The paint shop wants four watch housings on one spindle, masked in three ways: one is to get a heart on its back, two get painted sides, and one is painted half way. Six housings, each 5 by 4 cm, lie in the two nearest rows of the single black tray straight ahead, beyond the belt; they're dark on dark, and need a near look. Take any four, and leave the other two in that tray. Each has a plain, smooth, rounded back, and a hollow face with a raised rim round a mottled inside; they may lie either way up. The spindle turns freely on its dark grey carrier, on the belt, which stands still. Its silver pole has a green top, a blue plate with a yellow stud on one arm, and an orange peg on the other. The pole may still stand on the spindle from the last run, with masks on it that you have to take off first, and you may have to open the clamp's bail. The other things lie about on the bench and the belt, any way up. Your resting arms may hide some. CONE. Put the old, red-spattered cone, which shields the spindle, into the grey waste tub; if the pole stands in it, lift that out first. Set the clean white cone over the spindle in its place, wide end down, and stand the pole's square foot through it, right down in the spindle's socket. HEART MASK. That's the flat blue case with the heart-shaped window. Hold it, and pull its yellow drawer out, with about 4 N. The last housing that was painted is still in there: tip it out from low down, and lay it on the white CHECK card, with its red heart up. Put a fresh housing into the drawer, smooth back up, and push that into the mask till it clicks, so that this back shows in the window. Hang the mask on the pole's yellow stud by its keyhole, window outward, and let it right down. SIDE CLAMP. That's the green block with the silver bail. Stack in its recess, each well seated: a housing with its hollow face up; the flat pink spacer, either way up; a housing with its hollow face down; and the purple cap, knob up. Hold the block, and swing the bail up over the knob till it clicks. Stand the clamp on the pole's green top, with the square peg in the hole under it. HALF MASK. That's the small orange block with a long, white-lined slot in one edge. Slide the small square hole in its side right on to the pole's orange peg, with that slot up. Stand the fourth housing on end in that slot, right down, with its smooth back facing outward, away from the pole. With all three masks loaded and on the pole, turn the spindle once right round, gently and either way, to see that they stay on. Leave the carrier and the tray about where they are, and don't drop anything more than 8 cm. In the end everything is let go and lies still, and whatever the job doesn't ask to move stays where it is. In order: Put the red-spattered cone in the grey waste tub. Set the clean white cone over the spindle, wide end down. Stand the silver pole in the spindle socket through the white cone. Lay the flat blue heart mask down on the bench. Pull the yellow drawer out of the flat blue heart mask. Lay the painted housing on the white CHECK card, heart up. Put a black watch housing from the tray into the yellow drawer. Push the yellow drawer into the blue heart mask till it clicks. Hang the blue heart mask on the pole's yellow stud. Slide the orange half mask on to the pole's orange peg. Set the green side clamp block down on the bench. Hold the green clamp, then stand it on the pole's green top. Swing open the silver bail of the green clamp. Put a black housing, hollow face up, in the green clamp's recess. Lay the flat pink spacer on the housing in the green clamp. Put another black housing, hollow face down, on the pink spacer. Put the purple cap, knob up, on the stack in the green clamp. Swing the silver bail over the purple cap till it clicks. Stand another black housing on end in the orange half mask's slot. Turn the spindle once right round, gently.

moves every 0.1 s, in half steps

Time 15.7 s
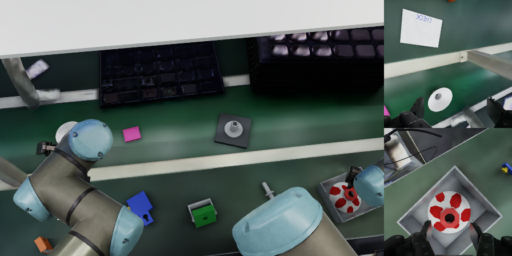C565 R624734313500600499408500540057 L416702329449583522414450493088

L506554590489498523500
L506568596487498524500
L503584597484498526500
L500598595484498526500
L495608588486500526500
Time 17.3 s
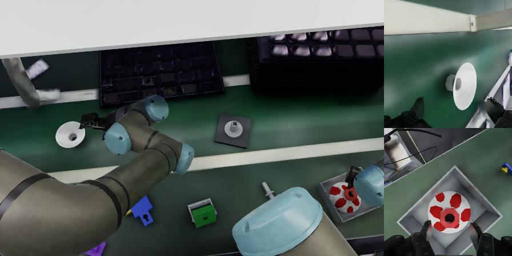C565 R624734313500600499408500540057 L414743363423563507437422505087

L487510504500484500460
L485514506500478498460
L490512503500484498460
L490510503500488500468
L490510501500490500478
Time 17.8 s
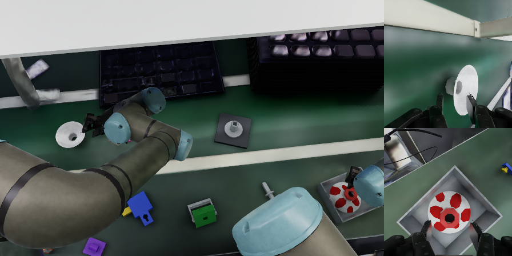C565 R624734313500600499408500540057 L411745364423563498437423497031

L488510502500490500489
L490510501500494500500
L490510499
L492510499
L492508499
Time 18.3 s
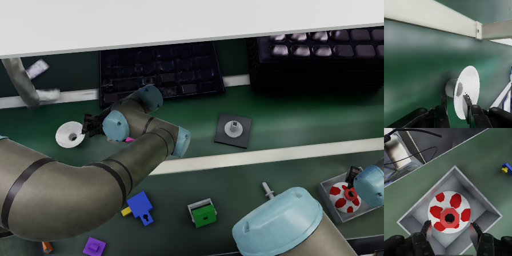C565 R624734313500600499408500540057 L409747364423563495437423495025

L492508499
L492508499
L492508497
L494506497
L494506497
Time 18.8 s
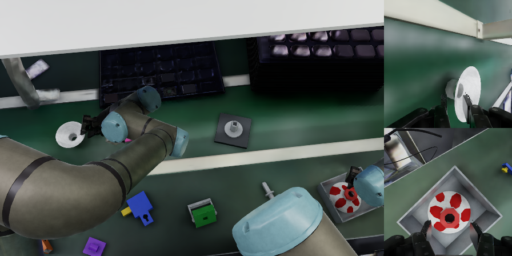C565 R624734313500600499408500540057 L408748364423563495437423495025

L494506499
L494506499
L494504499
L496504498
L494506497
